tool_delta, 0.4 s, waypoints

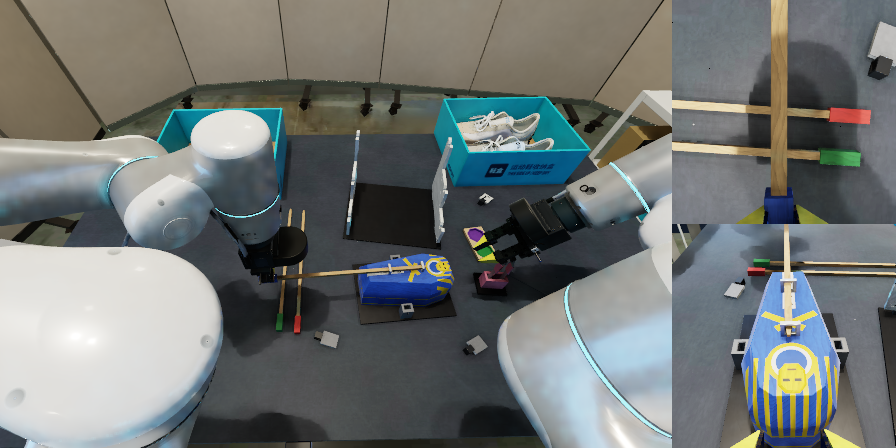R 325 584 370, -71 71 -6, -9 0 100, 30. L -149 613 327, 0 100 0, 9 0 -100, 14. Camera 736, 0 79 61, 100 0 0

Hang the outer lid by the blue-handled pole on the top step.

R493499496500454501501 L630498501500500500486
